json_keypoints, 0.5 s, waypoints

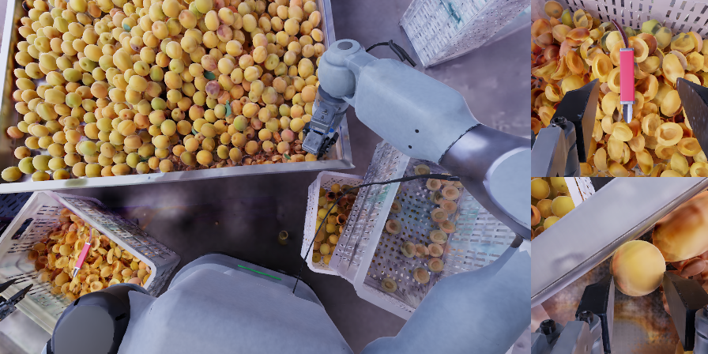R 439 -47 426, -31 -5 -95, 16 98 -11, 32. L -152 638 402, 54 0 -84, 1 -100 0, 50. Camera 209 29 1146, 17 5 -98, 29 -96 0
{"right": {"points": [476.2, -40.2, 539.7, 435.0, -72.2, 428.5, 443.4, -21.0, 422.9]}, "left": {"points": [-217.0, 638.2, 503.2, -151.6, 603.1, 402.5, -152.0, 673.2, 402.2]}}

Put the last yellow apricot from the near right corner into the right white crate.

{"right": {"points": [482.1, -40.7, 574.9, 441.3, -70.2, 463.5, 448.9, -23.9, 458.4]}, "left": {"points": [-217.0, 638.2, 503.1, -151.7, 603.0, 402.5, -152.1, 673.3, 402.2]}}
